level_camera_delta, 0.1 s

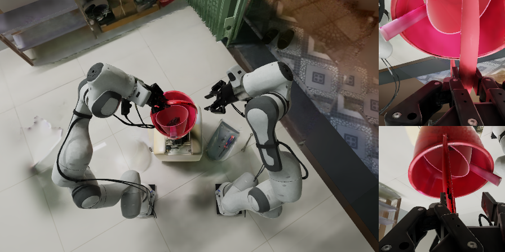R 97 801 364, -61 79 4, -7 0 -100, 49. L -77 839 375, 60 80 5, -9 0 100, 20. Camera 1564, 2 95 31, 100 -3 0

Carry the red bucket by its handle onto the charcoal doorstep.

R488489501500495500500 L537498494500505498480
